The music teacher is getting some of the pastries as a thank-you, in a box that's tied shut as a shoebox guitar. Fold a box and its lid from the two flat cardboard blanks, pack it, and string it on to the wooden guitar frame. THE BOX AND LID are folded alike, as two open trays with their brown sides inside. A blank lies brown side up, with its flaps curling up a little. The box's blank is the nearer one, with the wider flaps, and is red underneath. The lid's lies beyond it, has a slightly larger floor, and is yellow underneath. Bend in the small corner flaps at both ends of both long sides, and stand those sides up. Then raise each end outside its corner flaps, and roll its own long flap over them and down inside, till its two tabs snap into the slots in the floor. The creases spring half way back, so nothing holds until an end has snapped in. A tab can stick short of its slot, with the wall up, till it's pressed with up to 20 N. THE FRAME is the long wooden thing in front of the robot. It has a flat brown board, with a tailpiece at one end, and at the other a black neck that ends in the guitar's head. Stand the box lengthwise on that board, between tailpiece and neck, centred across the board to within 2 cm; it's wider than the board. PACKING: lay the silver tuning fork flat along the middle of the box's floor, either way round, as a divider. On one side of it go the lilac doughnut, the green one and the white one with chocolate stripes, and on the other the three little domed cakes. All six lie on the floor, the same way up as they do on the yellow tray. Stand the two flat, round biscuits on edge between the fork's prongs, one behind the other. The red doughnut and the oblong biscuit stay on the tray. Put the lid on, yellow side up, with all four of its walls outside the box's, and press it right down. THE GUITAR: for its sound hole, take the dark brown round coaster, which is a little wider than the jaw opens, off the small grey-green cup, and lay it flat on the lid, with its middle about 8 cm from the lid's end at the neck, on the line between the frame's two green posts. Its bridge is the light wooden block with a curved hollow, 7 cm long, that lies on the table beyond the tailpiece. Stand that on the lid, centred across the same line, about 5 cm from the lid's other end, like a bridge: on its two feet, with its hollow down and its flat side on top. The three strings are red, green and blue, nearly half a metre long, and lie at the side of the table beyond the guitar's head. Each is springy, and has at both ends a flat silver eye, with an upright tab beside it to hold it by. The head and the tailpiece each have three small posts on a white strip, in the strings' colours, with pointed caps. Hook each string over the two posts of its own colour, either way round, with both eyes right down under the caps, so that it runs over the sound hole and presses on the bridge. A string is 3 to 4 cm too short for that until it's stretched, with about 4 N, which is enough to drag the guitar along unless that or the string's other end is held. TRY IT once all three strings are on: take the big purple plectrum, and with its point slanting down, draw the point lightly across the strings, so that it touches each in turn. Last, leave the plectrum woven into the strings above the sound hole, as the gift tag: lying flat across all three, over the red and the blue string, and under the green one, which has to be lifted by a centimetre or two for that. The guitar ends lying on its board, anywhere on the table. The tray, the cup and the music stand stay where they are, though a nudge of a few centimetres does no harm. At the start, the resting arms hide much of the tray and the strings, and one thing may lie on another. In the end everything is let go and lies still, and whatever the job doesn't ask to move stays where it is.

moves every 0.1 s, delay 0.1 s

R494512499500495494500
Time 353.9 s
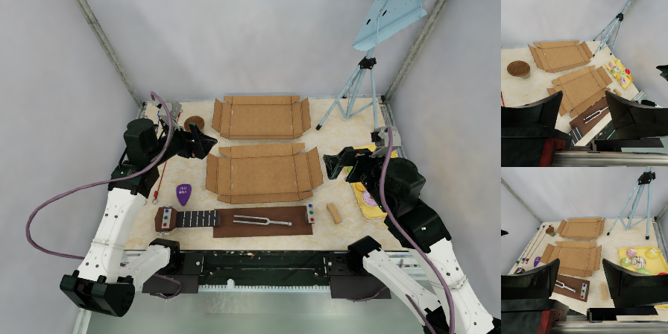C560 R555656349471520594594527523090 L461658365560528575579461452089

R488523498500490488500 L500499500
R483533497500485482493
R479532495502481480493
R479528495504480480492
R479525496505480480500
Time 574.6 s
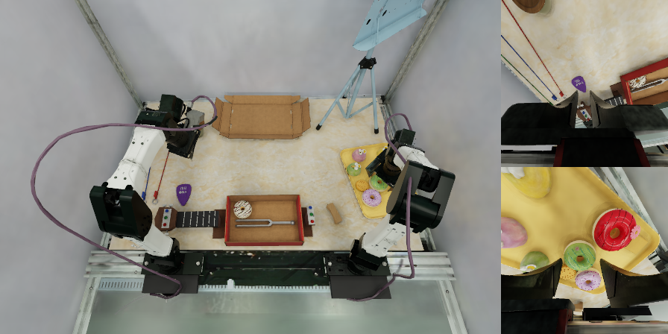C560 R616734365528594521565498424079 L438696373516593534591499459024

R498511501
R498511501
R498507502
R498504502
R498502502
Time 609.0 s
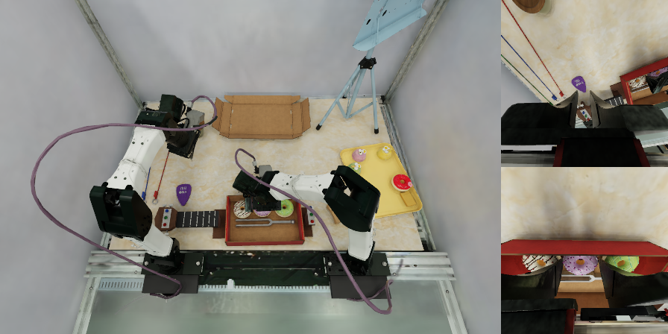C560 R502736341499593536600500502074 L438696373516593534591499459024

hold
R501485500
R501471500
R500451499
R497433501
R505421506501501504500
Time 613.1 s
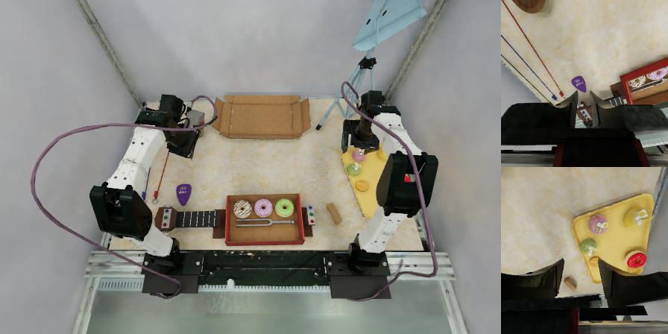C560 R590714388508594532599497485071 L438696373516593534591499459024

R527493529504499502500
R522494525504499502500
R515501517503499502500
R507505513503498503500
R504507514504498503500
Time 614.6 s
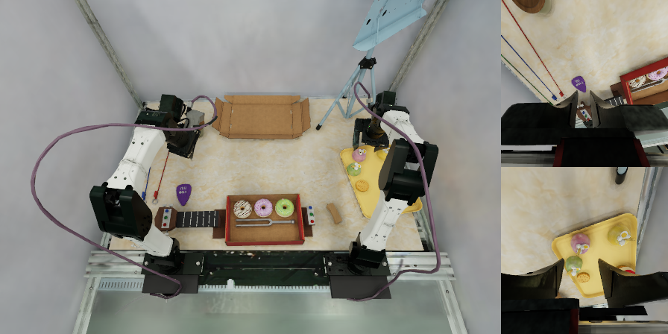C560 R602723396508594533598497483071 L438696373516593534591499459024

R497498506503499502500
R497498506503499502500
R497498505503499502500
R497498505503499503500
R496498505502499503500
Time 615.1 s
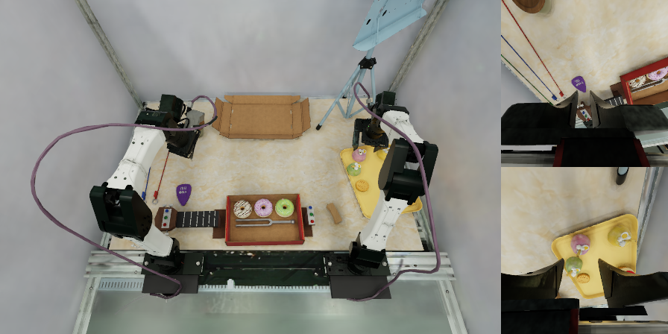C560 R602723397508594533599497483071 L438696373516593534591499459024

R496497505502499503500
R497497505502499503500
R497497505502499503500
R497497505502499503500
R497497505502499502500
R497497505502499502500
R497497505502499502500
R498497505502499502500
R498497505502499502500
R498497505502500502500
R498497505
R499506506
R501515508
R501522508
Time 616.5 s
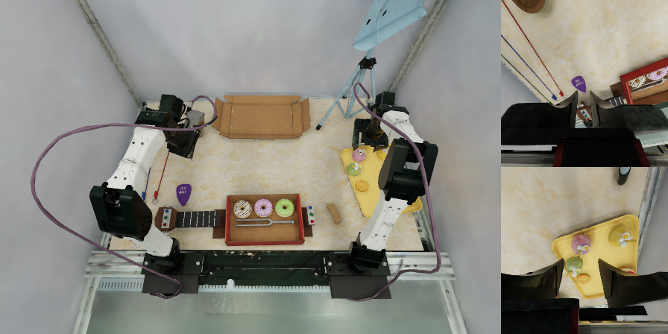C560 R602724397508594533599498484071 L438696373516593534591499459024

R500526506
R499519504
R499514506503499501500
R499510508504499501500
R499511507504499501500
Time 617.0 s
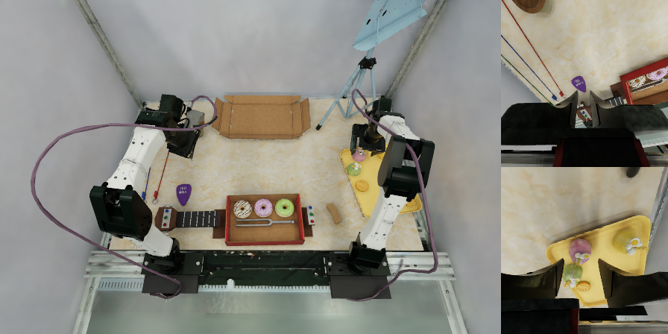C560 R603732397507594532599498483071 L438696373516593534591499459024

R498510505503499502500
R498509504
R499508505
R499509505
R499511504
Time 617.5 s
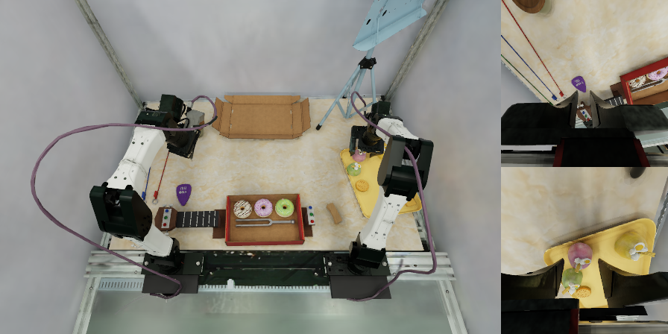C560 R603735398507594534599498484071 L438696373516593534591499459024

R498511504
R498507504
R498503504
R498501504
R498500503
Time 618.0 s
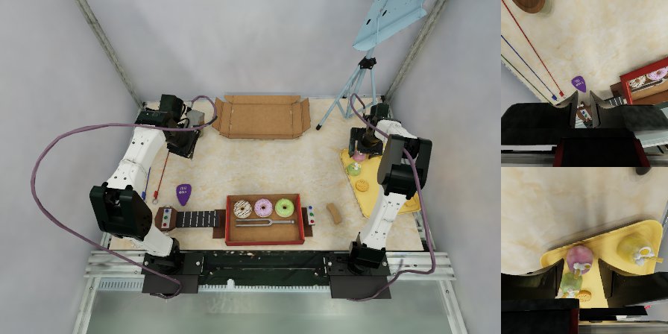C560 R603738398507594534599498484071 L438696373516593534591499459024

R498501502
R498501502
R498500502
R498500503
R498500502
R498500503
R498500502
R498500503
R498500502
R498500503501500501484
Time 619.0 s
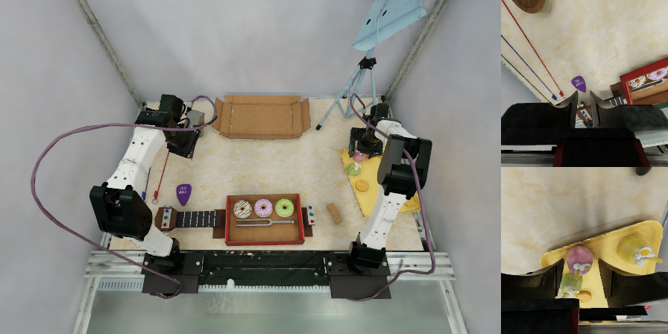C560 R603738398507594534599498484071 L438696373516593534591499459024

R498500503501500501484
R498500503501500501488
R497500503
R497500503
R497500503
R498500503501500502486
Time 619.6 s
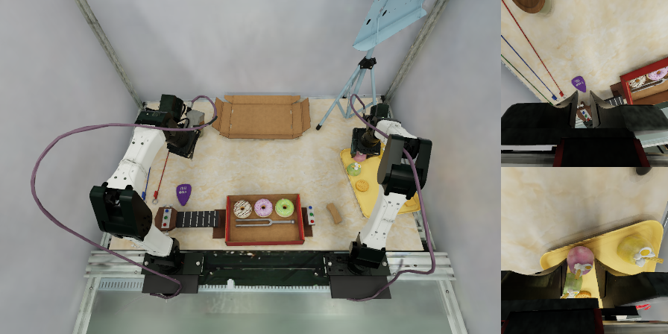C560 R603738398507594534599498484055 L438696373516593534591499459024

R498500503501500502486
R498499502501500501490
R499499503
R499499503
R499499502
R499476502501500501506
R499453502
R498430501
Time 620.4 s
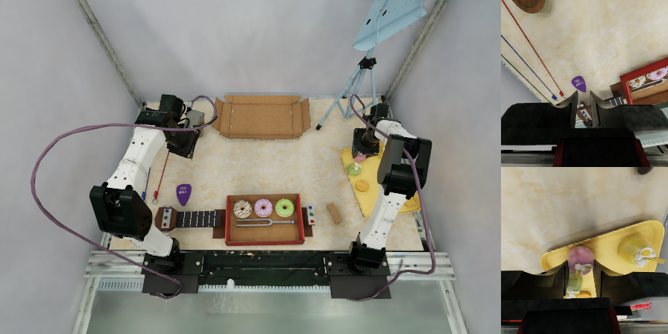C560 R603738398507594533599499484045 L438696373516593534591499459024

R498412503503500500500
R497426500504500500500
R482435485503499501500
R467448471
R458462465
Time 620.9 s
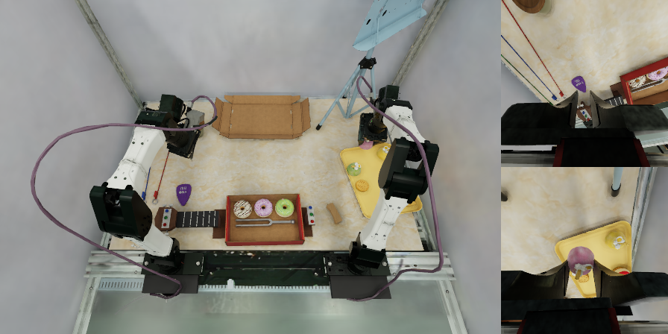C560 R603717399507593535599499484045 L438696373516593534591499459024

R451473464500498501500
R452484465
R468490474
R472491477
R471490478502503499500
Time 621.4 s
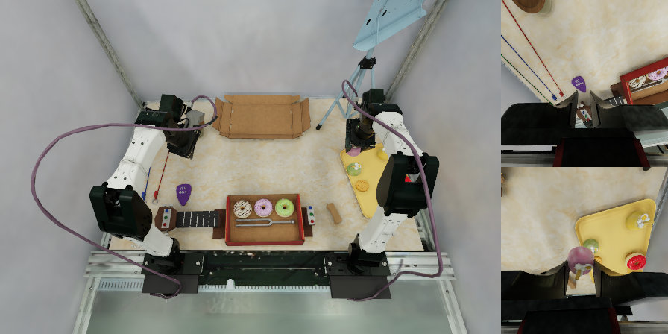C560 R586711387503594533599501490045 L438696373516593534591499459024

R465489474503502499500
R471487481504502500500
R472486483505502500500
R472488482504503499500
R466492476503502499500
